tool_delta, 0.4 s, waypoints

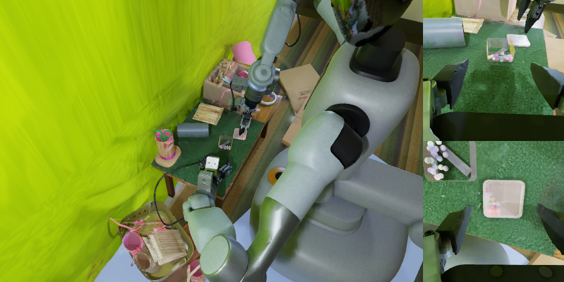R 122 995 893, -17 99 3, 18 0 98, 73. L 24 982 734, 21 31 93, 97 0 -22, 70. Camera 1042, 0 77 64, 100 0 0

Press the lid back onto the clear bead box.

R493502502499500504501 L500500500500500500501
